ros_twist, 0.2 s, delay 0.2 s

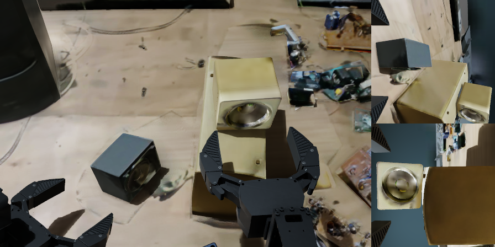R 533 -152 220, 99 0 -16, 0 100 1, 108. L 498 107 87, 66 -62 -42, -66 -75 8, 108. Camera 154 -25 787, 57 -4 -82, -7 -100 0

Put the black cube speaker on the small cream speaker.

right_twist: {linear: {x: 0.000, y: 0.000, z: 0.000}, angular: {x: 0.00, y: 0.00, z: 0.00}}
right_gripper: {position: 0.108}
left_twist: {linear: {x: 0.102, y: -0.043, z: -0.041}, angular: {x: 0.00, y: 0.00, z: -0.04}}
left_gripper: {position: 0.108}
